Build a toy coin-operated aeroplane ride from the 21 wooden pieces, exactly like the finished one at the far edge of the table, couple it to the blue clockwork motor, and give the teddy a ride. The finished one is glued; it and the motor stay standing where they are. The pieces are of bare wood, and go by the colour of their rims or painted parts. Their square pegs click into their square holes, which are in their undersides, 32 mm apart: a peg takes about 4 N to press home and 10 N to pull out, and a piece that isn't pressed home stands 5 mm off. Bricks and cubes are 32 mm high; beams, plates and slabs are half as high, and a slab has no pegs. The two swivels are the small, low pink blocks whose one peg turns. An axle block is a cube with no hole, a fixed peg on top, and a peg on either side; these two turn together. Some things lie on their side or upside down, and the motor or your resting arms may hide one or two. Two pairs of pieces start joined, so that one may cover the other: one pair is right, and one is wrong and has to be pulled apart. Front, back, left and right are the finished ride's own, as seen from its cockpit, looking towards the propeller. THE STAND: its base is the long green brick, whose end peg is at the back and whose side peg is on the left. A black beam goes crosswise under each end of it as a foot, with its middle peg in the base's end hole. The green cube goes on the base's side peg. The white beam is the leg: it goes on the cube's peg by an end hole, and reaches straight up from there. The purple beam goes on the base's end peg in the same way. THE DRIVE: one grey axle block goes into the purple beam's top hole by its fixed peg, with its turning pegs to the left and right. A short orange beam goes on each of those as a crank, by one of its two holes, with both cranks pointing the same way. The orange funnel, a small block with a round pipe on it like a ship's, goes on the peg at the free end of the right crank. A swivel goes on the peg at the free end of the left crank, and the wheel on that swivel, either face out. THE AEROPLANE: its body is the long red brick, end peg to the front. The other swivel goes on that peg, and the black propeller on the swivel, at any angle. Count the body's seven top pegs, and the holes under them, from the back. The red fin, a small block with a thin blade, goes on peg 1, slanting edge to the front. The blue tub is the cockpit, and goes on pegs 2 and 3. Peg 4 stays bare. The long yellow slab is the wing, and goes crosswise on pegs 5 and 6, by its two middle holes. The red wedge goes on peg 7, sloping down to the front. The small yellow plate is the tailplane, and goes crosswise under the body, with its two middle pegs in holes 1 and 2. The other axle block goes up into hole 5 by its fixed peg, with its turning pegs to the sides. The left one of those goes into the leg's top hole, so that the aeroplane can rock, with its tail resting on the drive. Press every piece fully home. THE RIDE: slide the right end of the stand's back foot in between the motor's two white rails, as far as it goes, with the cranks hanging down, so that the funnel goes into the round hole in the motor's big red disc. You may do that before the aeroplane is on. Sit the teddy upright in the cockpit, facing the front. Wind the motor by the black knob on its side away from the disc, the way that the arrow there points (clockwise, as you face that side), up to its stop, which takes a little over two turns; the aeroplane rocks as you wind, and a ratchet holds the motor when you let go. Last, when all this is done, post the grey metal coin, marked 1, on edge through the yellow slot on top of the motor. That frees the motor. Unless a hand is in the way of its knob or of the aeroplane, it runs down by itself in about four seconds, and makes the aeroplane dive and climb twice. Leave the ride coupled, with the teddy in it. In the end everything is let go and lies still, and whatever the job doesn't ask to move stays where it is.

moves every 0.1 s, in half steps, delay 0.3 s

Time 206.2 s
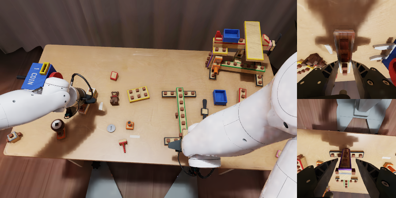C562 R535685302501596527400502499049e552545278 L432696361512588545404500526031e381597278

R499484516494500500511 L500472500
R501468532488500501511 L502444500498498498490
R499456560486502501506 L520446502493490491490
R500458570484502501500 L536468501487482485490
R499470558490502503500 L532486499487488489490
R500506550490502501500 L530488504487488491490
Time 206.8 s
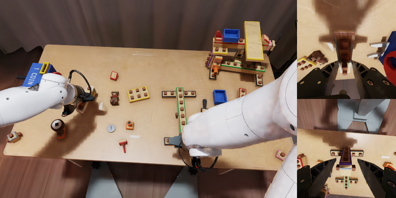C562 R535681306501599517400501499059e552544277 L432689360513590543403503522031e381595277

R500538548484502501500 L536490499483482487490
R497540542488500501500 L536490501487488489490
R499540532490500501500 L536488501485486487490
R498544530488500501500 L544488498478478482490
R500530520492502501500 L552484500478478480490
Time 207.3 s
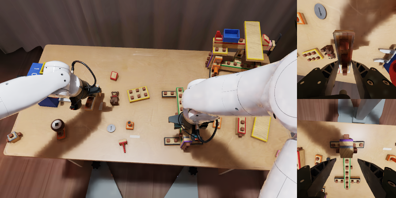C562 R535682319500600505400500501059e551548280 L441686359518593532402516507031e384594281

R497512506 L550486498478478482490
R496502498 L550488498476476482490
L550490498476476482490
L550490496476476482490e523520516
L550492496476476482490e521522514
